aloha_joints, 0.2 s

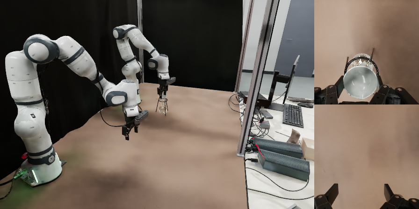R joints 43 4 2 -141 0 145 52, 340 -190 112, 0 0 -100, -15 -99 0, 88. L joints -4 -21 -19 -159 -10 139 -1, 347 397 158, 0 -1 -100, -22 -98 0, 67. Camera 826 -1097 767, -31 86 -40, 94 33 0
[-0.063, -0.371, -0.335, -2.779, -0.170, 2.425, -0.025, 0.76, 0.757, 0.062, 0.029, -2.466, -0.003, 2.534, 0.908, 1.00]

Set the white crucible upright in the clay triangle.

[-0.064, -0.384, -0.335, -2.787, -0.171, 2.423, -0.028, 0.30, 0.757, 0.062, 0.029, -2.466, -0.003, 2.534, 0.908, 1.00]
